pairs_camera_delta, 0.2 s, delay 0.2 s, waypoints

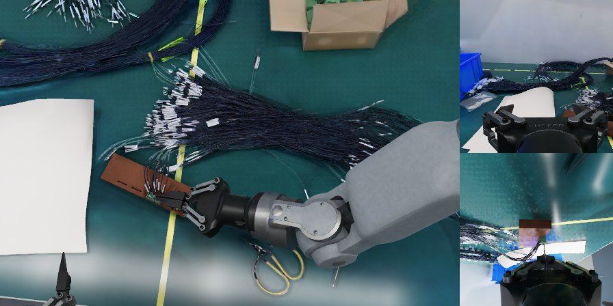R -114 74 938, -88 -10 47, -27 91 -31, 2. L -284 141 798, -5 -83 56, 100 -4 2, 102. Camera 970, 0 -30 -95

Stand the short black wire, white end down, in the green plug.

R: position x=+0 y=+3 z=+7 rotation rx=-0.2 ry=+0.3 rz=-0.3 grip=-2
